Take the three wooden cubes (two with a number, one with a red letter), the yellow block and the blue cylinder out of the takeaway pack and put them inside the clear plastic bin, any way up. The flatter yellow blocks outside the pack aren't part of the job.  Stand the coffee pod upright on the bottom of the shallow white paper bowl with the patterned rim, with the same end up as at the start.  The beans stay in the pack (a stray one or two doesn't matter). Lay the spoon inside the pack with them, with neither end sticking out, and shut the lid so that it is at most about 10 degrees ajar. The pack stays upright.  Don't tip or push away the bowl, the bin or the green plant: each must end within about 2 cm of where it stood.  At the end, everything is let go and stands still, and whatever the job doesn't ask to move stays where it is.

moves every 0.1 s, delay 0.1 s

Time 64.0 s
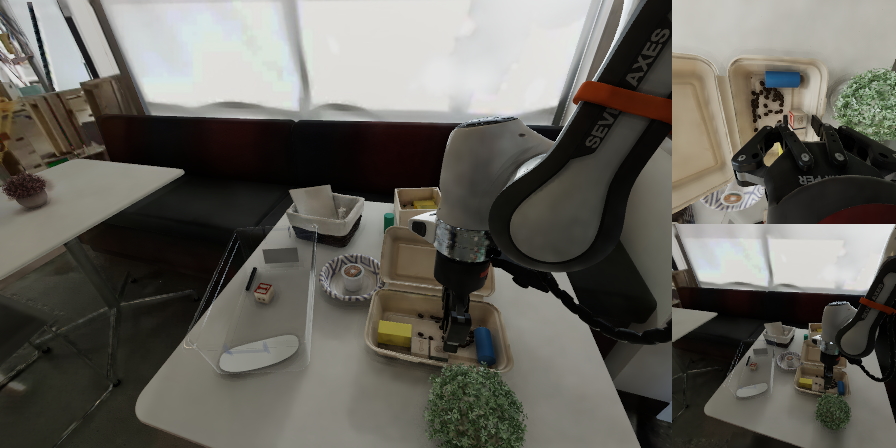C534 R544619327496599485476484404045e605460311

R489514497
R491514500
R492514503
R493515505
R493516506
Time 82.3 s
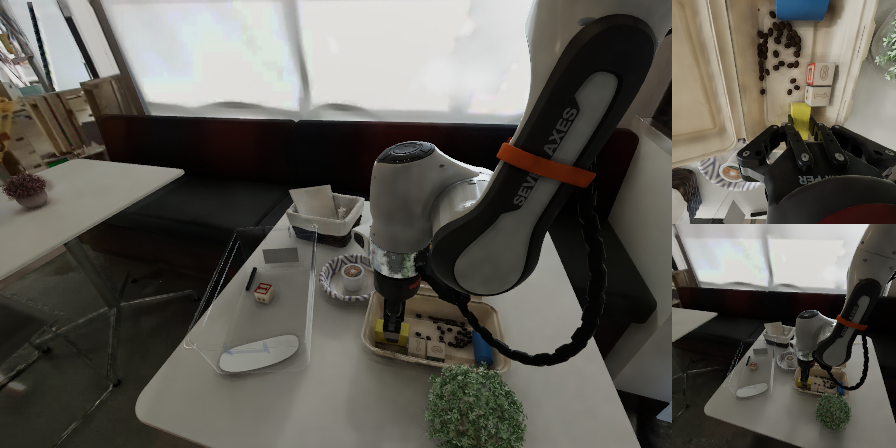C534 R523625337499600501474500403029e589470311

R491440500500498499490
R483433501500496499490
R472431502500494500490
R464432503500493500490
R462445503499493500490
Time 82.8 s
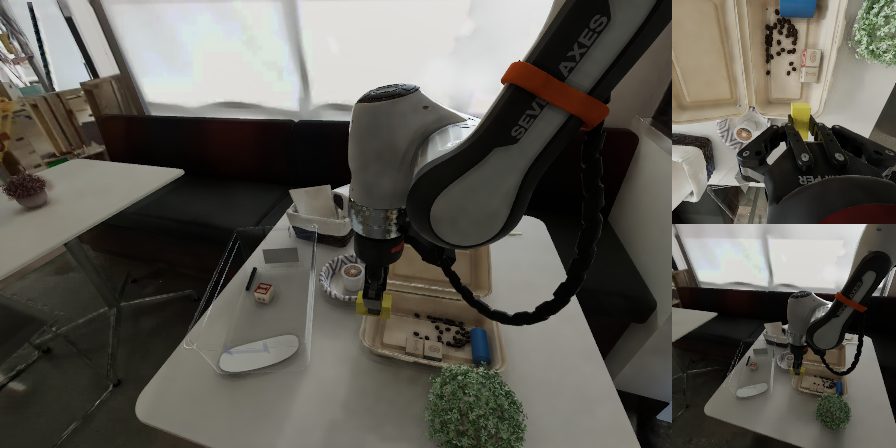C534 R513606339497600503476502403029e594463306

R462459503499493499490
R462470504498494499490
R473482502497495499490
R469491501497495499490
R464497501497495499490
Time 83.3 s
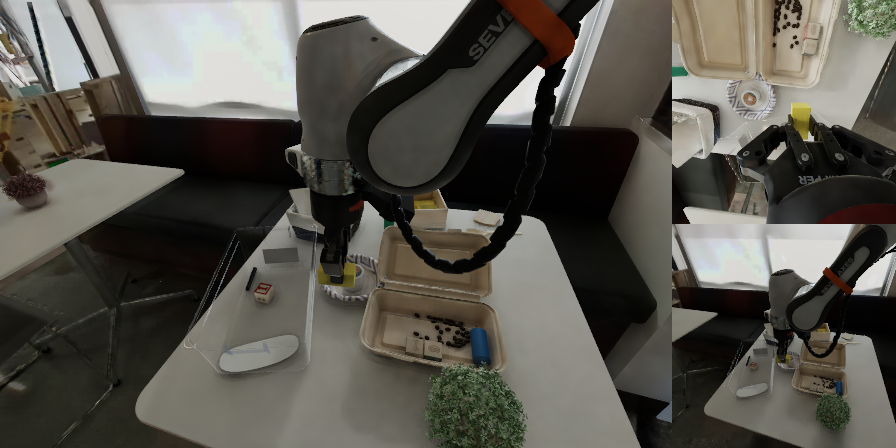C534 R499592342495600506482505402029e594461304

R457499502497495500490
R465500502497495499490
R464505505498495499490
R462510507499494499490
R457513509499494499490
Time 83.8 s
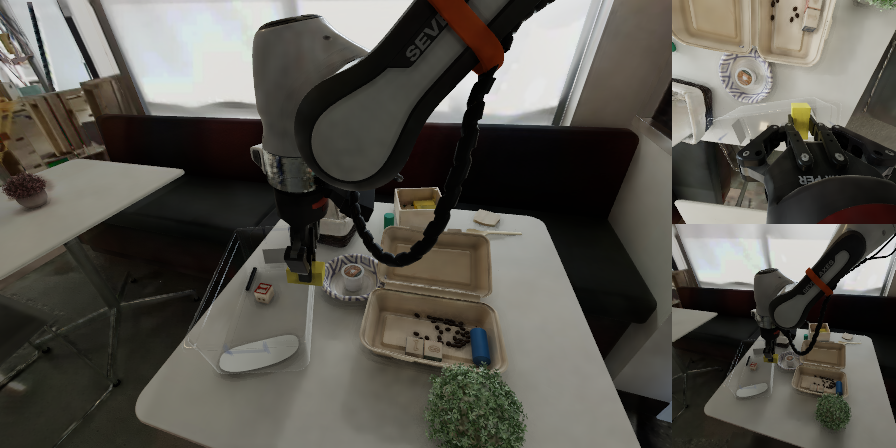C534 R486591343493600505485504401029e588467307

R466512507499495499490
R467519507499494499490
R467524508500494499490
R464529509500494499490
R471523507499495499490
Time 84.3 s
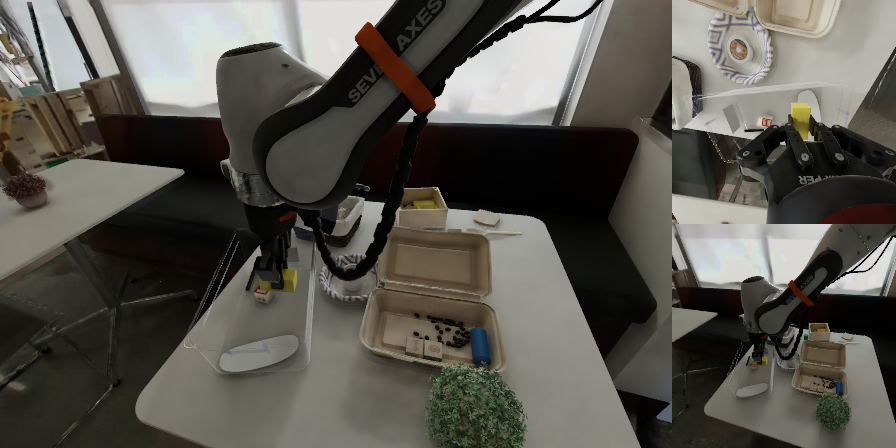C534 R473597345491599505490504401029e580478310

R473528506499495499490
R474531507500494499490
R473536508500494499490
R478529506500495499490
R479530506500496499490
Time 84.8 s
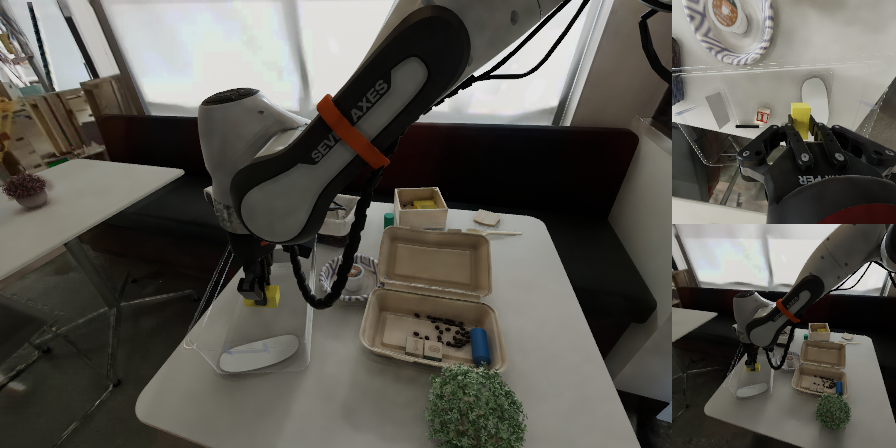C534 R463608346490599505494505400029e572490312

R482528506500496499490
R483526507500496499490
R487518506500496499490
R492517505499497499490
R495514504
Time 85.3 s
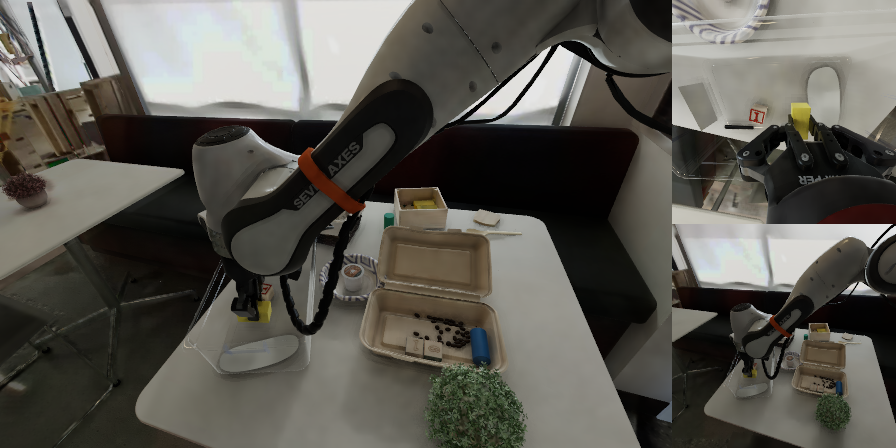C534 R458619347490599506497505400029e567501312

R498513504
R498512503
R499510503
R498509502
R499509502
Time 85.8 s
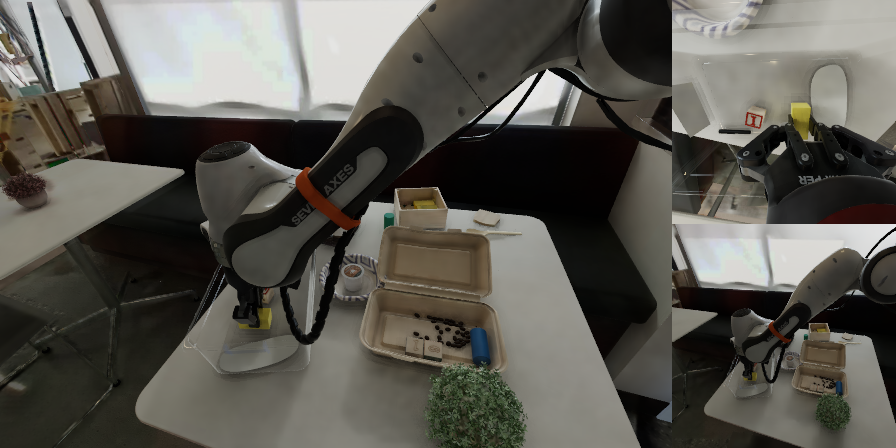C534 R457624347490599505497505400029e565506313

R499509502
R499507503
R498504503
R498501503
R498500503
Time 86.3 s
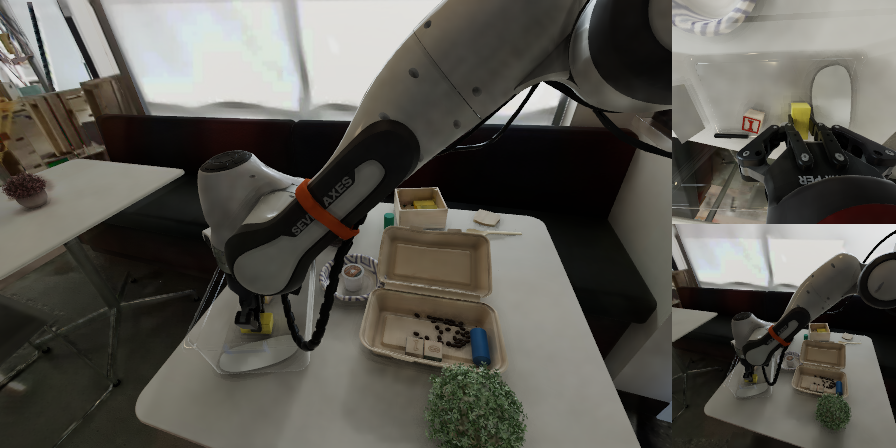C534 R457627347491599505497505400029e565508313

R498499503
R499499502500498500516
R499499502500498500516
R499499502500498500516
R499499502500498500509
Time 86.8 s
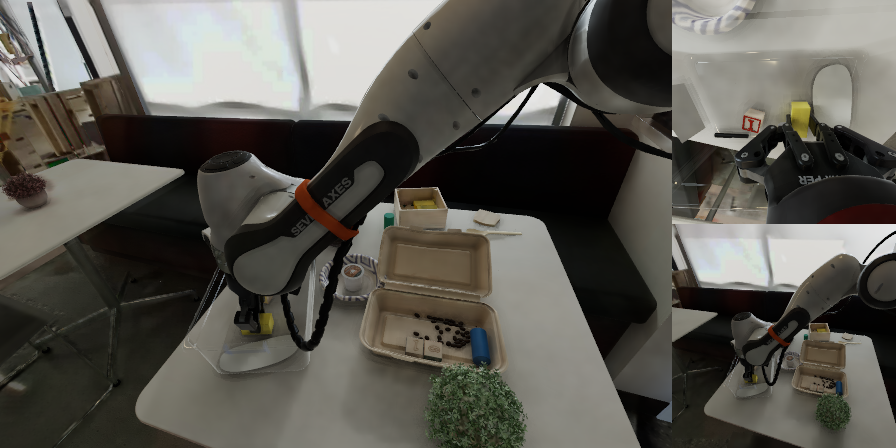C534 R457627347491599505497505400039e565509313

R499499502
R499499502
R499499502
hold
hold
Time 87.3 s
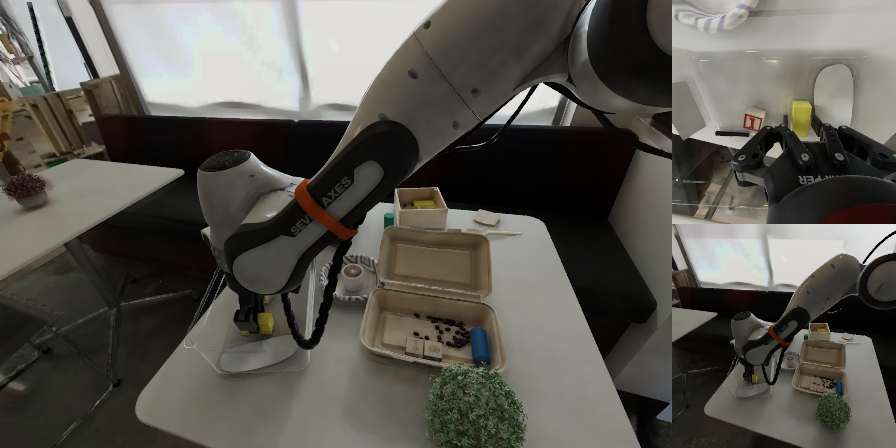C534 R457627348490599506498505400045e565509313

hold
hold
hold
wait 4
R501488499
R501477499
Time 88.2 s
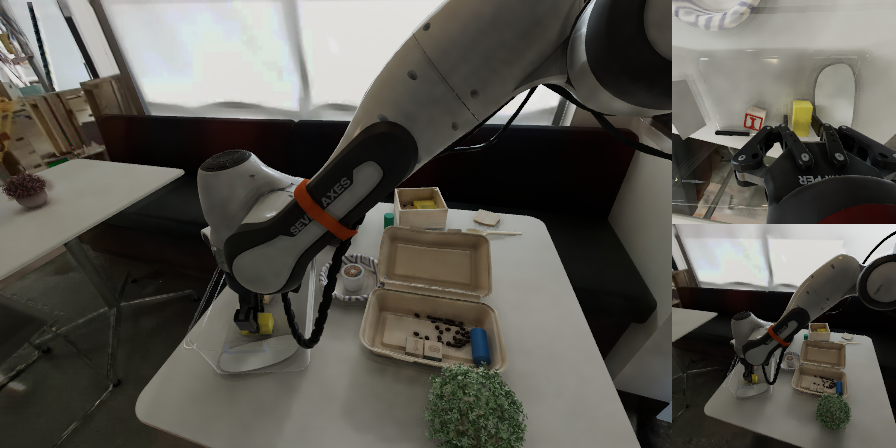C534 R456627348490599505499505400045e565509313

R503466498
R506457497
R520451492500492498500
R534450488499485497500
R550452484499479496500
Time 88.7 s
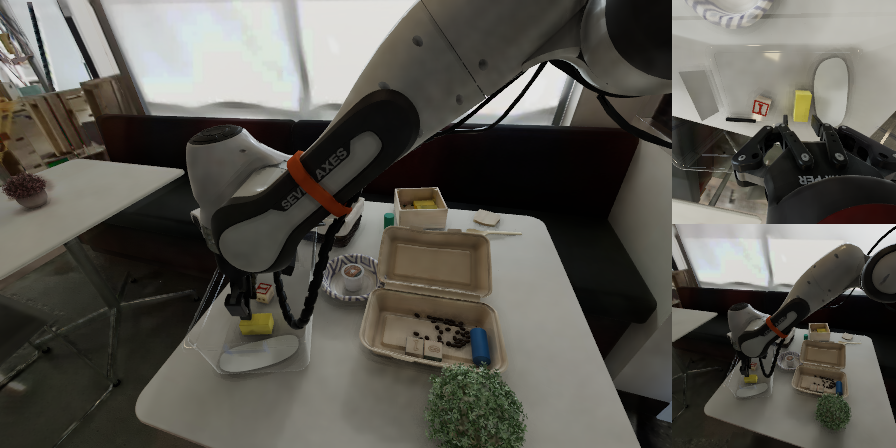C534 R455617349489599506502506400045e566503312

R561453482499476495500
R567458481500475495531
R568463479501475495531
R560472481502480496528
R559478480502480497519
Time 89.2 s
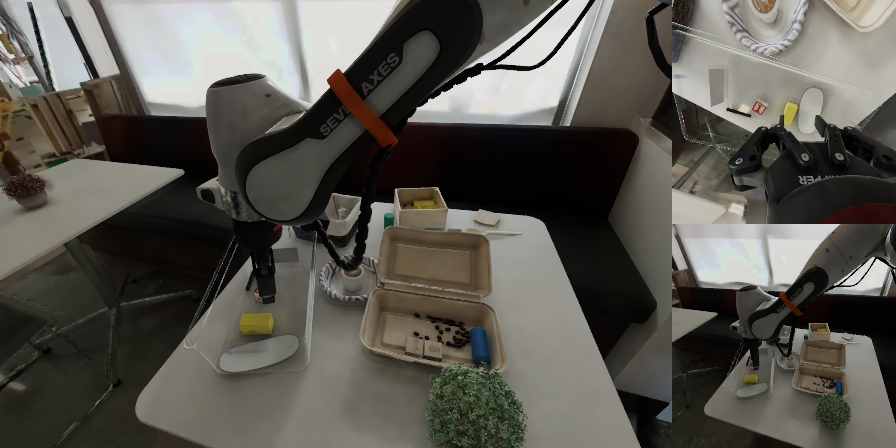C534 R468603345491600501530504405061e577486315

R559482480502479498511
R552485483502482499500
R555487483503482499500
R557489483503481499500
R553490483503482499500
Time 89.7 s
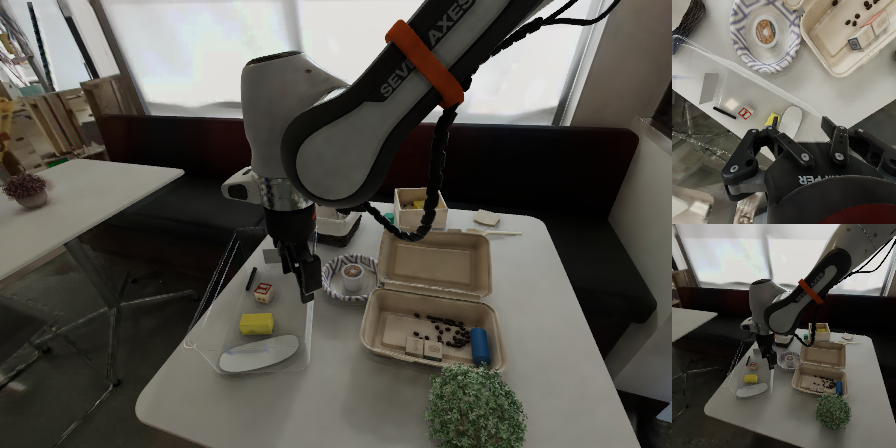C534 R483599341494600499551502414076e586474314

R555491483503481500500
R557493483503480500500
R554494485504482500500
R556496484504481500500
R557498483504479500500
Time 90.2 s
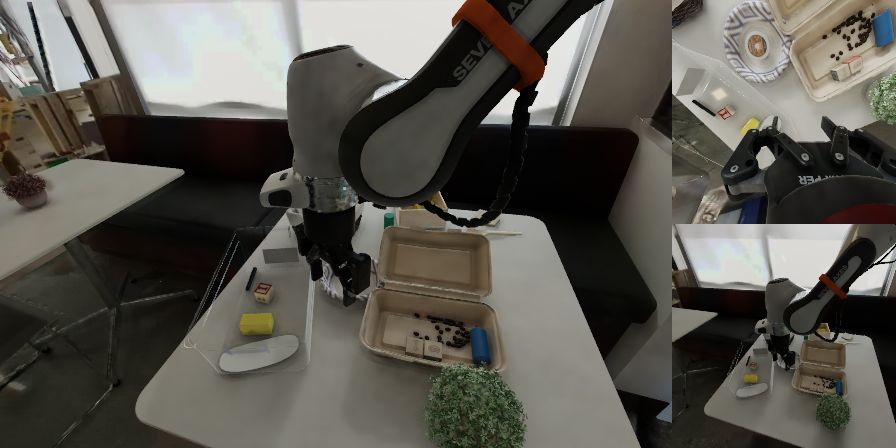C534 R498598337496600497569501427076e595466313

R552498484504481500500
R554502485504481499500
R555505485504480499500
R549505486504482500500
R550508486504481500500
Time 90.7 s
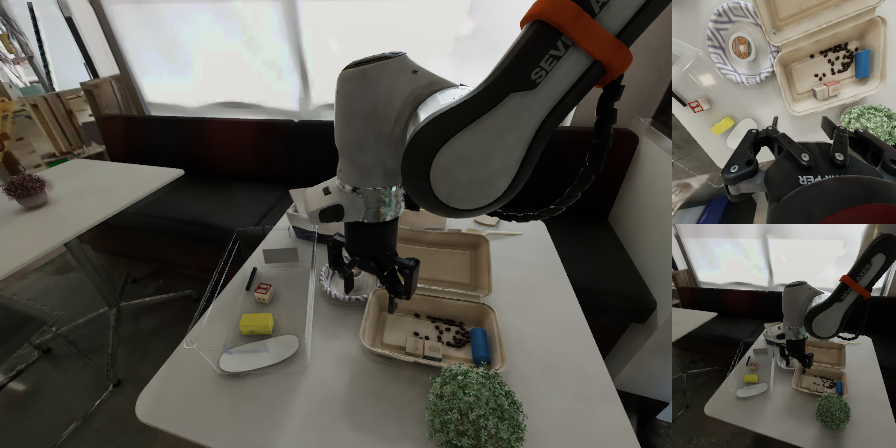C534 R513601332498600496584500445076e602461311

R550511486504480500500
R546510487504481500500
R542512487504483500500
R536512489504486500500
R531511490504488501500
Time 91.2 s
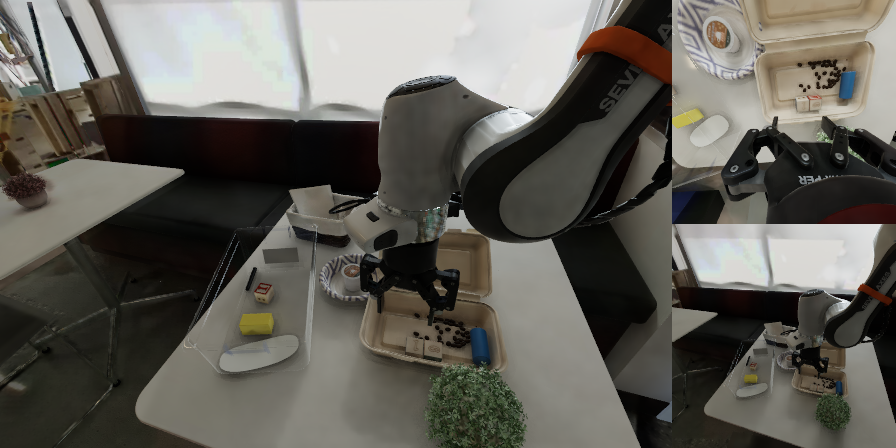C534 R527607329500600497593499464076e606459310

R525509492504490501500
R519508494503493501500
R513508495503496501500
R509508495502497502500
R506509493502498502500
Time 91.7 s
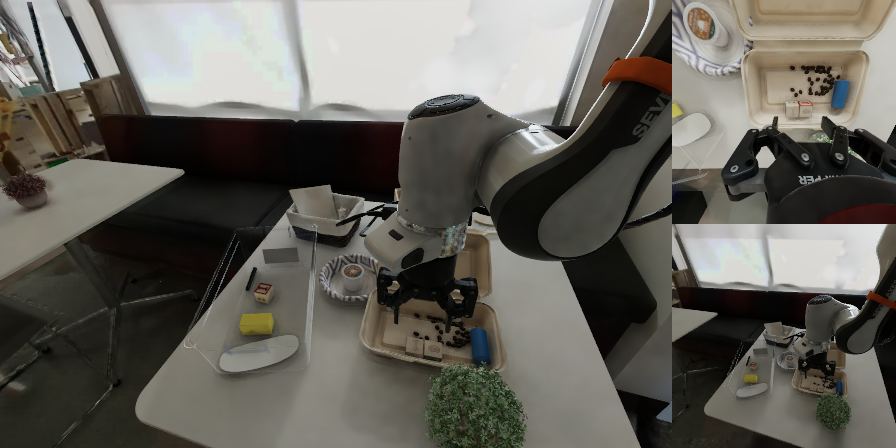C534 R533612328501600499596498472076e606460311

R505510492
R505511491
R504510491
R503506492
R502503493
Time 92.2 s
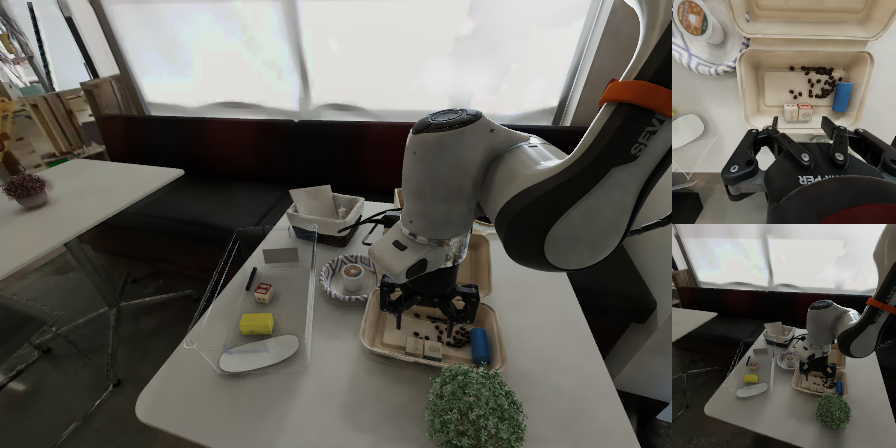C534 R534615328502600499596498474076e604461312

R501500493
R501499494
R501499494
R501499494
R501499494
R501499494
R502500494
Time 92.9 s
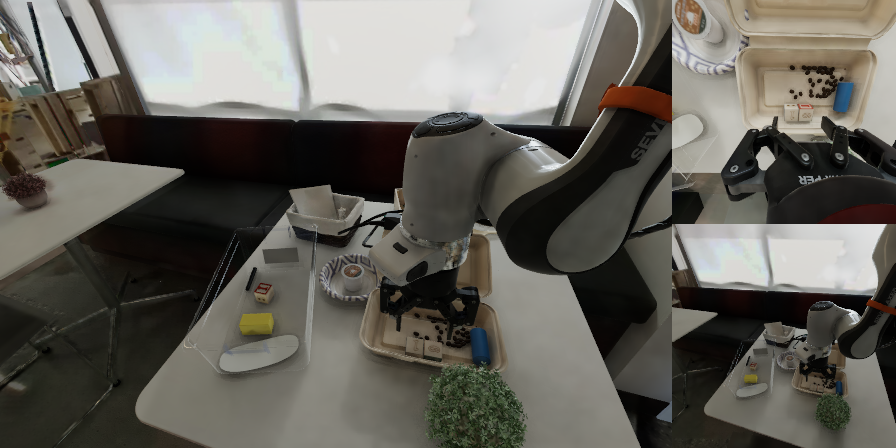C534 R534616328501600500596499473076e604462313

R504500494
R504499496
R503499498
R503498499
R503498499
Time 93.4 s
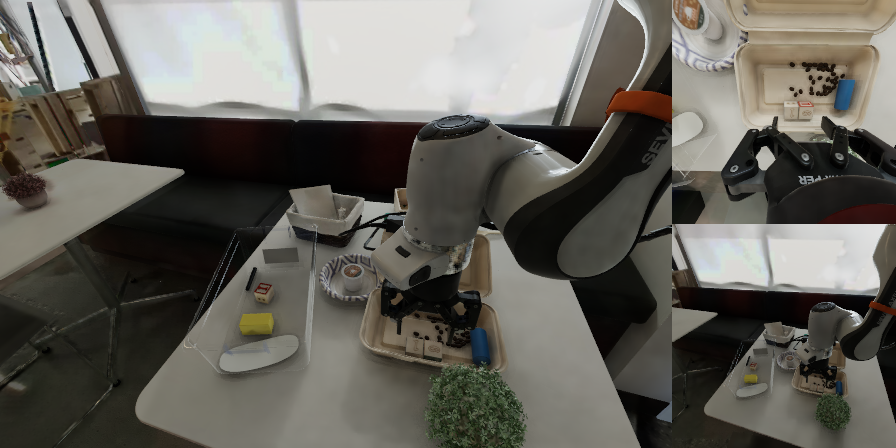C534 R534616326500600500596500473076e604462313

R503498499
R503498499
R503498499
R503498500
R502498500
R502497501
R502497501
R502497501
R502497501
R502497502
R502497502
R501497502
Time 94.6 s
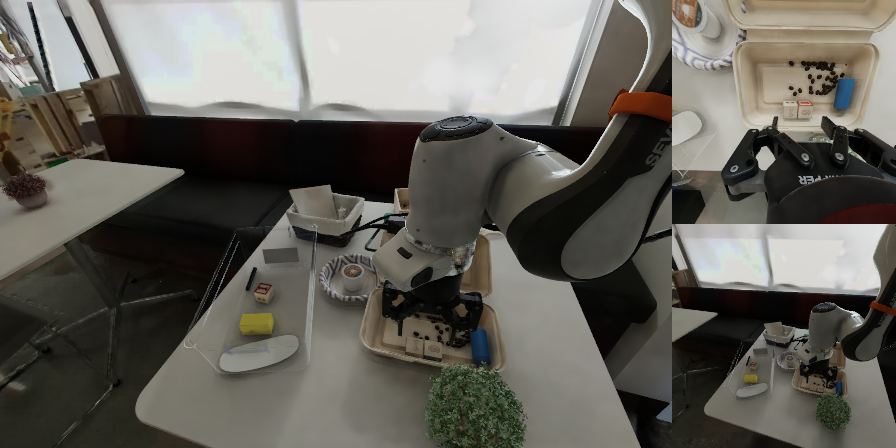C534 R534616326500600500596500473076e604462313

R501498501
R501498501
hold
R502508501
R502517502
R502517501
R499521499
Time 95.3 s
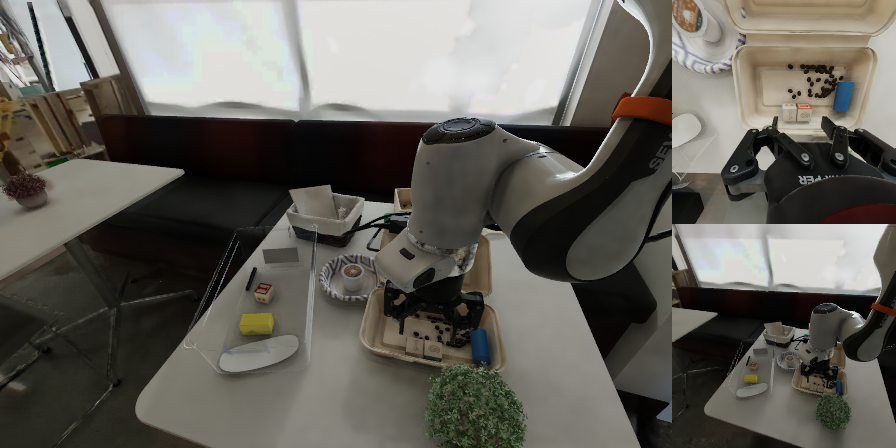C534 R535617327500600501596501473076e603462313

R497523498
R496520498
R494520500
R492519501
R492519502
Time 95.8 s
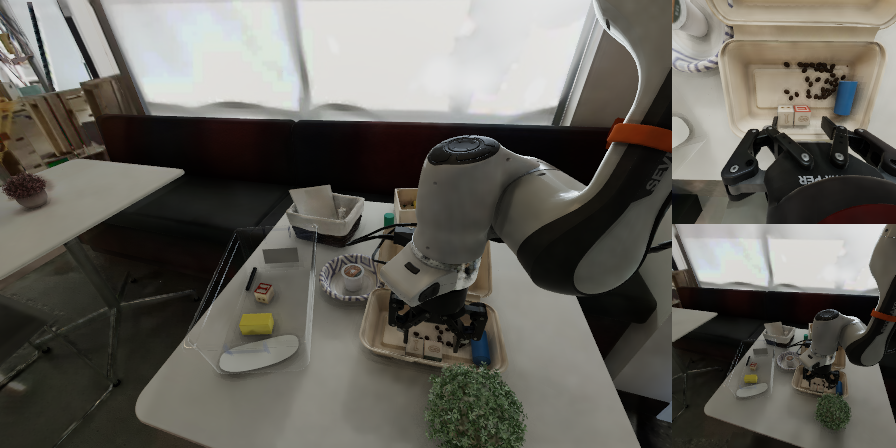C534 R537622326500600501596500473076e601464314

R492516502
R492516501
R492516502
R493517502
R493518502
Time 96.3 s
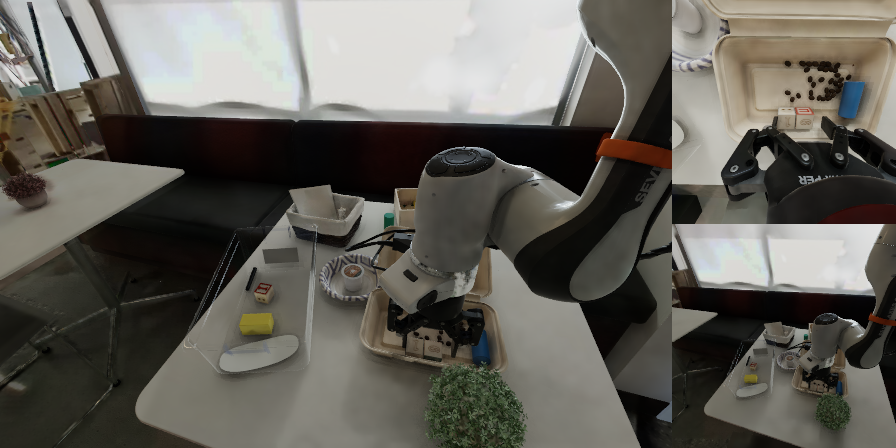C534 R536626326500600501596500473076e598467316

R493515501
R493513501
R493510501
R494509502
R494508502
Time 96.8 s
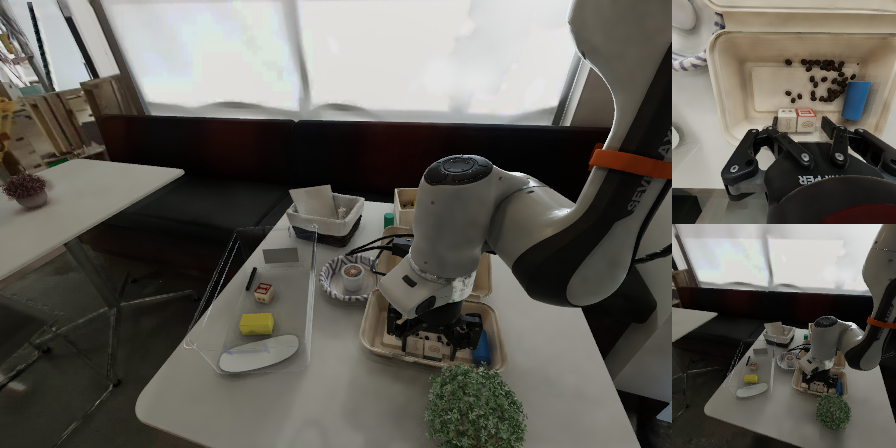C534 R536628326500600501596500473076e597468317

R494508502
R494508502
R494508501
R494508501
R495507501
R496506501
R496506501
R497505501
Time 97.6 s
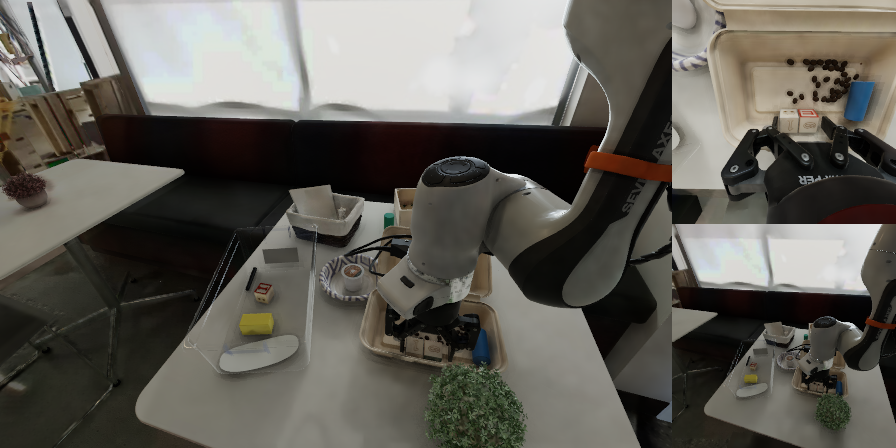C534 R535628326500600501596501473076e597469317

R497505501
R497505501
R497505501
R497505501
R497505501
R498504501
R499502500
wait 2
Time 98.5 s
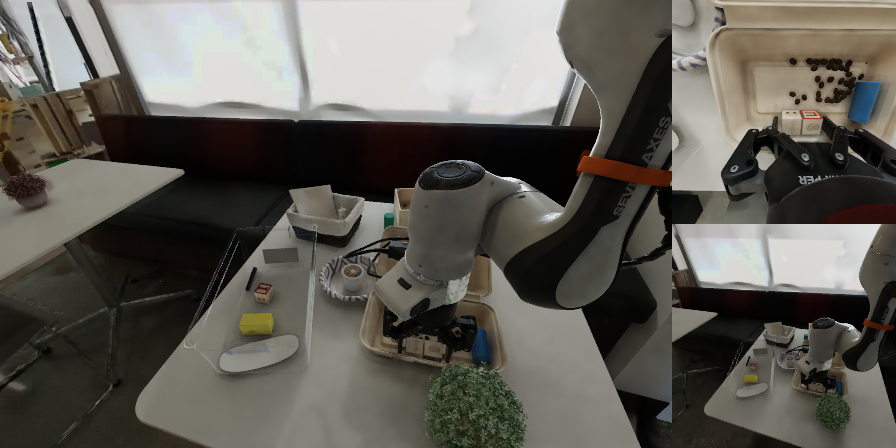C534 R535630327499600500596501473076e596470318

hold
hold
R500500501500500500460
R500500501500500500460
R501500501500500500460
R501500500500500500460
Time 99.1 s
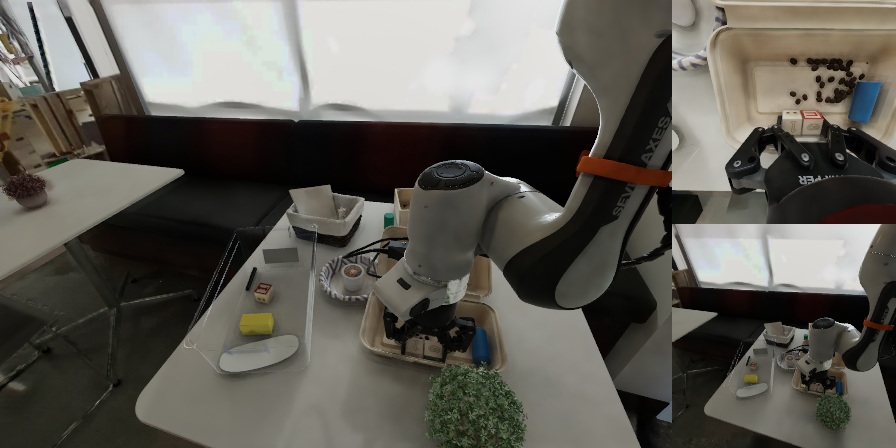C534 R534630327499600500596501473062e596470318

R501500500500500499460
R501500500500500499460
R501500500500500499460
hold
hold
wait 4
